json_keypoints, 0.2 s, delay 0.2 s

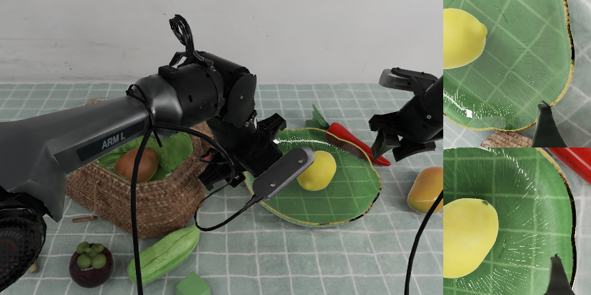R 486 -275 91, 25 20 -95, 5 -98 -20, 36. L 416 -31 109, 32 -24 -92, -51 77 -38, 37. Camera 13 23 526, 74 -1 -67, -1 -100 1
{"right": {"points": [455.5, -299.0, 204.3, 484.3, -247.1, 96.3, 487.4, -302.3, 85.3]}, "left": {"points": [378.1, -2.3, 219.0, 401.4, -9.1, 98.0, 430.7, -53.5, 119.8]}}

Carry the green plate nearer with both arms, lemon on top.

{"right": {"points": [453.1, -305.6, 202.0, 482.6, -253.7, 94.2, 486.4, -308.6, 83.4]}, "left": {"points": [376.6, -5.7, 202.4, 401.8, -11.3, 81.9, 428.1, -56.0, 102.4]}}
